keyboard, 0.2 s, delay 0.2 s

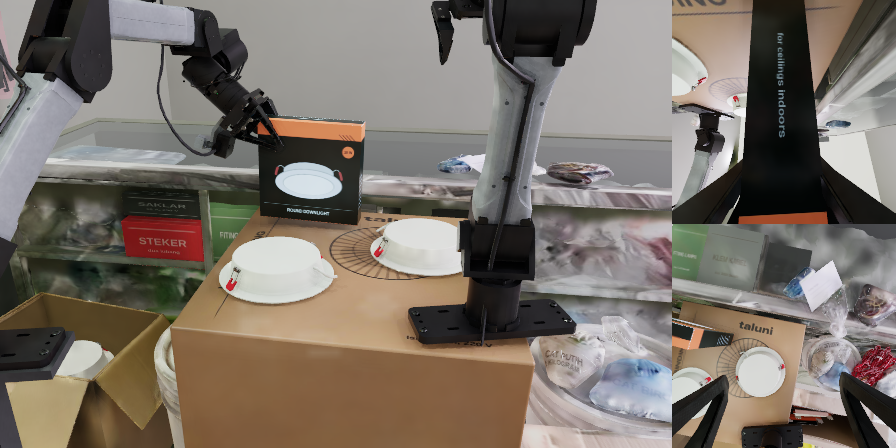R 213 74 878, -3 88 47, 100 -1 9, 98. L -100 226 940, 73 67 -11, 16 -1 99, 40. Camera 375, 0 38 93, 100 0 0

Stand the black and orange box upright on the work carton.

L> d1 r1 x10
